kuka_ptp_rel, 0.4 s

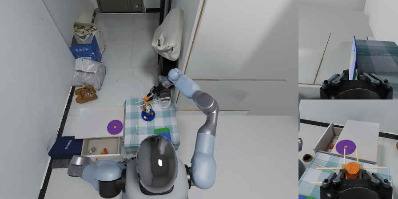R joints 41 72 -94 47 74 6 -73, 595 17 275, -18 69 -70, 97 25 0, 32. L joints 31 -43 79 -88 44 12 -53, 272 -9 18, 51 -86 -4, -9 0 -100, 18. Camera -81 20 1327, 54 -1 -84, -5 -100 -2

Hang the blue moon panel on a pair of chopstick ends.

R: GRIP(0.0)
L: PTP_REL {A1 3.00, A2 -1.22, A3 -1.34, A4 2.18, A5 2.77, A6 2.28, A7 -1.85}
L: GRIP(18.0)
